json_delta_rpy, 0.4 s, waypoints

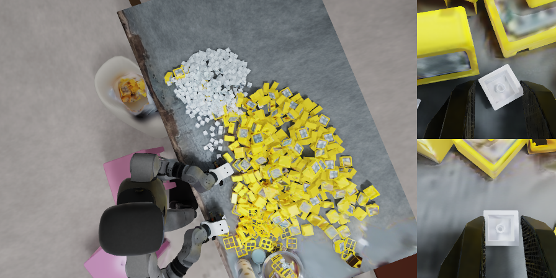R 254 -77 47, 64 21 -74, 34 -94 2, 18. L 276 131 18, 58 35 -74, 51 -86 -1, 24. Camera 197 158 1062, 0 9 -100, 100 1 0

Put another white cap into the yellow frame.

{"right": {"position": {"x": 11.6, "y": -53.0, "z": 3.2}, "rotation": {"roll": 1.0, "pitch": -0.9, "yaw": -25.1}, "grip": 0.14}, "left": {"position": {"x": 0.3, "y": -0.2, "z": -0.1}, "grip": 0.14}}
